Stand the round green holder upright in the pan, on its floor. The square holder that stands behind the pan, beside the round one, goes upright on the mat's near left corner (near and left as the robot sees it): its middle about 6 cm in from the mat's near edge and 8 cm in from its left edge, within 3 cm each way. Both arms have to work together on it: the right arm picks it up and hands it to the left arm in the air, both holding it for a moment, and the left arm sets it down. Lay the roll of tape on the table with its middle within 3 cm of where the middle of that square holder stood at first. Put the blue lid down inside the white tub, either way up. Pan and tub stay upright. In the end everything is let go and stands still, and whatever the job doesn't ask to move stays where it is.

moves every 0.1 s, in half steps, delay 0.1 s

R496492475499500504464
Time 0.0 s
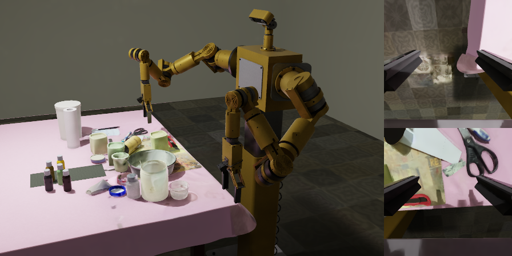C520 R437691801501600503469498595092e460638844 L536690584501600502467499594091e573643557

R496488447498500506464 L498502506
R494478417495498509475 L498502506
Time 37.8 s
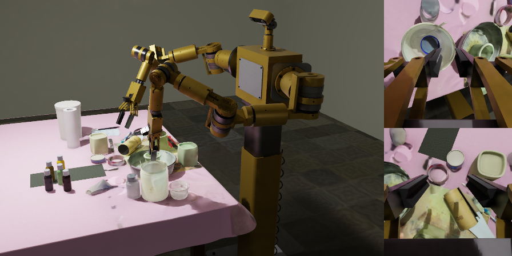C520 R412673733462587467436501577068e453617827 L460669641489594532473466590034e531606595

L553440470499500502527
L541460474501500503515
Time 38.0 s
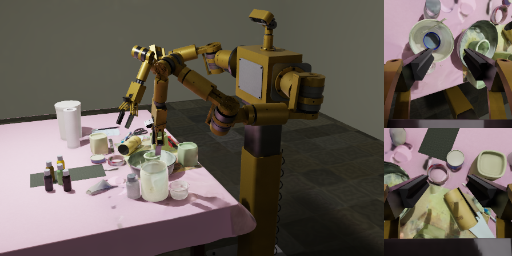C520 R412673733462587467436501577068e453617827 L465662639488594532473466590060e532604591

L524476481502500501505
L512488491
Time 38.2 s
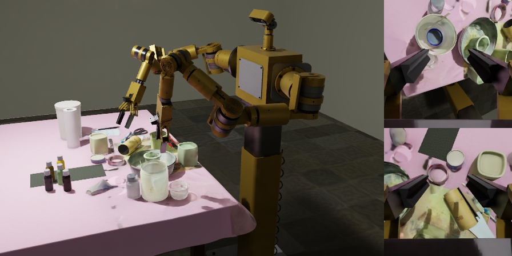C520 R412673733462587467436501577068e453617827 L469658636488594533473465590069e534604586

L501496498
hold
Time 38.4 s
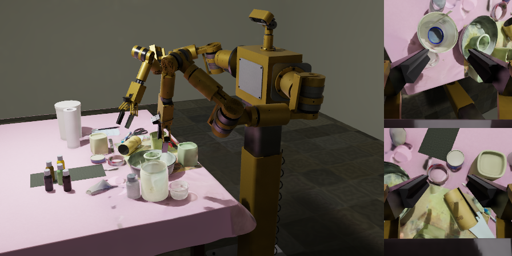C520 R412673733462587467436501577068e453617827 L470657636488594533473465590069e534604585

hold
hold
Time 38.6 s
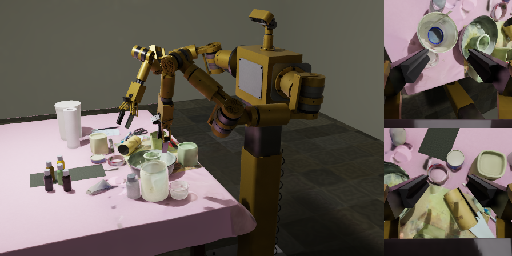C520 R412673733462587467436501577068e453617827 L470657636488594533473465590069e534604585

hold
hold
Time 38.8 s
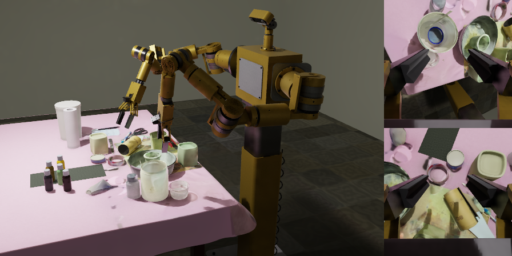C520 R412673733462587467436501577068e453617827 L470657636488594533473465590069e534604585

hold
hold
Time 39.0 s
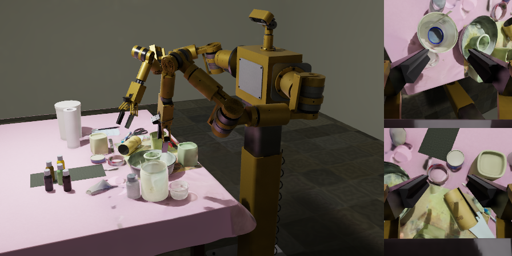C520 R412673733462587467436501577068e453617827 L470657636488594533473465590069e534604585

hold
hold
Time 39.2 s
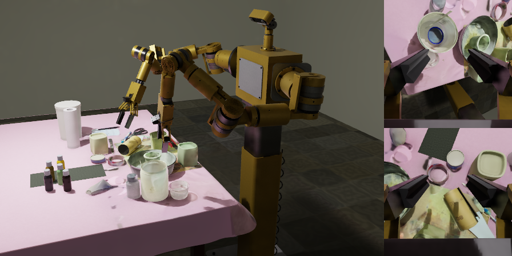C520 R412673733462587467436501577068e453617827 L470657636488594533473465590069e534604585

hold
hold
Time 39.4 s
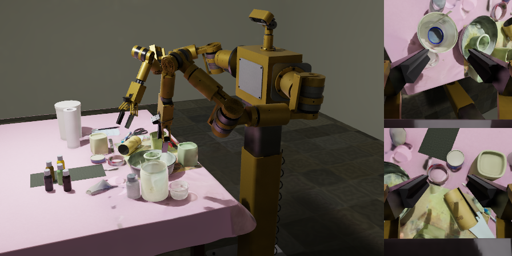C520 R412673733462587467436501577068e453617827 L470657636488594533473465590069e534604585

hold
hold
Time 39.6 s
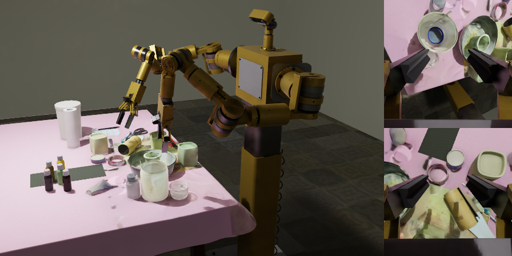C520 R412673733462587467436501577068e453617827 L470657636488594533473465590069e534604585

done
